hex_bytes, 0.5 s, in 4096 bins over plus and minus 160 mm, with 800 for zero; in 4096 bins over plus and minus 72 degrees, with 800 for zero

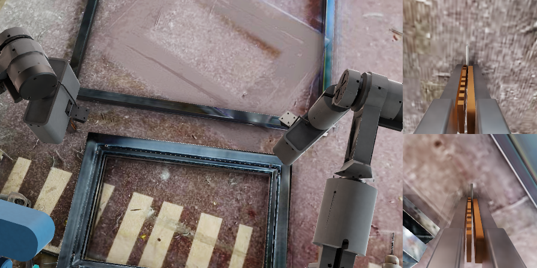R 201 947 397, -8 99 9, 74 0 68, 1. L -257 947 440, 7 100 -1, -18 0 -98, 1. Camera 960, 1 91 41, 100 -1 0

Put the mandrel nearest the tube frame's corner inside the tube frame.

8AD8AC65578185A7EDFC78AC76764B87F862809FFA
